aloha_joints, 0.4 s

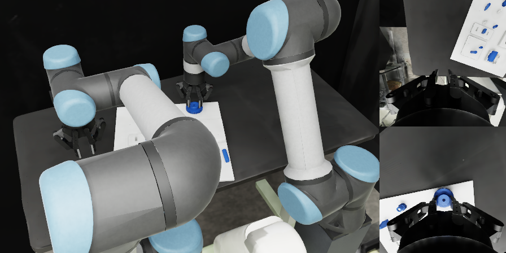R joints -175 -61 102 -131 -90 36, 589 -65 37, 0 0 -100, -52 -85 0, 31. L joints -182 -109 126 -107 -90 -2, 342 371 209, -1 0 -100, 0 -100 0, 27. Camera -441 413 974, 67 -30 -68, -41 -91 0
[-3.180, -1.895, 2.201, -1.873, -1.569, -0.041, 0.31, -3.052, -1.056, 1.777, -2.289, -1.574, 0.633, 0.37]

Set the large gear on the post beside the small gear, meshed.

[-3.180, -1.895, 2.201, -1.873, -1.569, -0.041, 0.32, -3.052, -1.063, 1.775, -2.279, -1.575, 0.633, 0.00]
